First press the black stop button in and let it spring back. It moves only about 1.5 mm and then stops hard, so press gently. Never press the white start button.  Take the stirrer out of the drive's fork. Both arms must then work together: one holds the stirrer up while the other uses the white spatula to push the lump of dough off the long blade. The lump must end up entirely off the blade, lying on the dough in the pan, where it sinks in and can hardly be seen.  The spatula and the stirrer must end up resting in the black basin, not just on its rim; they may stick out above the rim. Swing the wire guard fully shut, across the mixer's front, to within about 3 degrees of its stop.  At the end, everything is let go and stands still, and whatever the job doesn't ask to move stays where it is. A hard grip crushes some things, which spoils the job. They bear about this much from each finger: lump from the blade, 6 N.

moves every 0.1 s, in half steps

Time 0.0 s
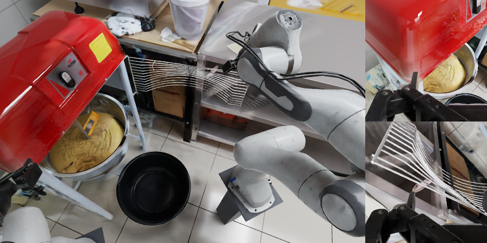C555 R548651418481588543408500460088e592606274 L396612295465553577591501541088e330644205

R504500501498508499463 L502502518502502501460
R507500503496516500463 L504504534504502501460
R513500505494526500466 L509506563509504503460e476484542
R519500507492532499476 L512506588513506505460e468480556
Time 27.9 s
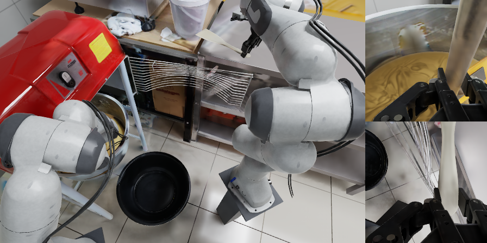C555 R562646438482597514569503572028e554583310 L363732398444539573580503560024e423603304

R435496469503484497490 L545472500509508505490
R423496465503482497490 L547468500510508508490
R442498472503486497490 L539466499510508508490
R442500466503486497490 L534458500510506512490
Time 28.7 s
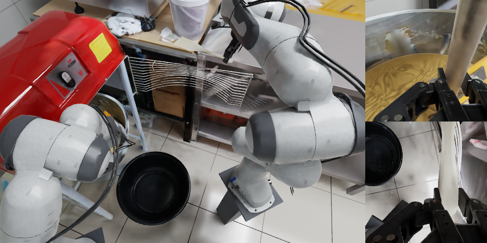C555 R541646428479597511555503583028e554586300 L374730398448535578585505553024e426602301

R447506454503484497490 L520438499513500518490
R436508448503482497490 L520434497512498519490
R451508458503486497490 L516440497511498517490
R450508458503486497490 L519440494510498519490
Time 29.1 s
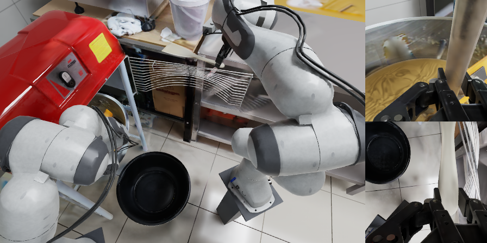C555 R531646421477597509548503588028e555588295 L377727398448531580585508552024e427601299

R447508454503486497490 L522440493510498519490
R435510450503482497490 L524438492510498519490
R452508463503488497490 L519444494511498517490
R449510460504486495490 L522442493511498517490
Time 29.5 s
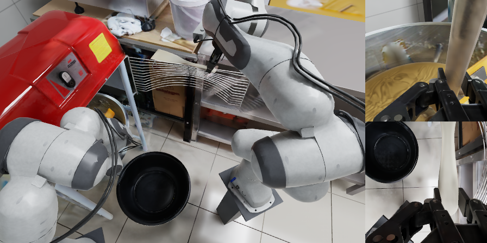C555 R522647414476597507540504592028e556591291 L381724397448528581585510551024e428599296

R448510457503486497490 L522442491511498517490
R437512451503482497490 L526440488510498519490
R454510464505488498490 L519444490509498516490
R456526464505486498490 L523442489509498516490
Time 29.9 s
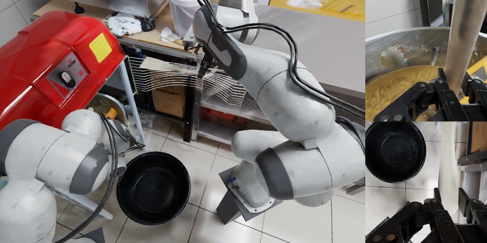C555 R512648407475597505531504595028e558592288 L385722396448525582586513550024e428598294

R458540465505484498490 L526440488511498517490
R461546468503484497490 L526440488510496519490
R469566475505482498490 L528438487510498519490
R478580483507482498490 L528438487510498519490
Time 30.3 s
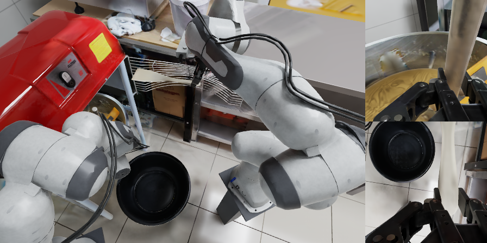C555 R505654400474597501521505598028e559594285 L390719396448522583586515549024e429597292

R485592488507482498490 L528436487511498517490
R489600489507482498490 L526434488509498516490
R491602490509482499490 L525432490508498514490
R491602490509480499490 L522430491506498513490
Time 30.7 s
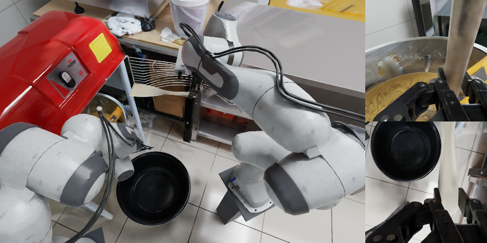C555 R503668396474596498511505599028e561594284 L395716395449520584586517548024e429595289

R494578498507486498490 L514436490507498511490
R494578498507486498490 L517434494507500509490
R492580499506484500490 L521430495507500509490
R489592496506482500490 L527426497507502509490
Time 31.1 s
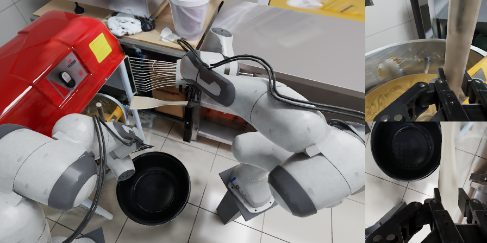C555 R501679393473596497502504600028e563593285 L396712394450520584586518547024e426593287

R492576499505486498490 L524432498507502509490
R490580498505486498490 L528430500506502507490
R488582498505486498490 L526430499506504507490
R485594494504482500490 L520430497504504506490
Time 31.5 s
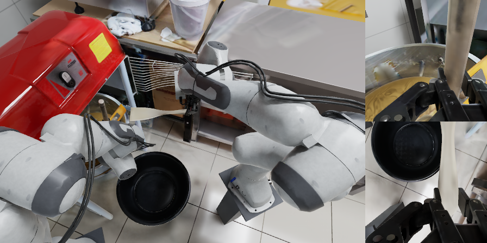C555 R499690390473596495494504600028e563591289 L401708394452521585588517545024e422590284

R490576498504486500490 L510438497504502508490
R485578501503488499490 L509440499504502506490
R477580504504490500490 L511440500502504505490
R469592503504490500490 L515440501501506503490
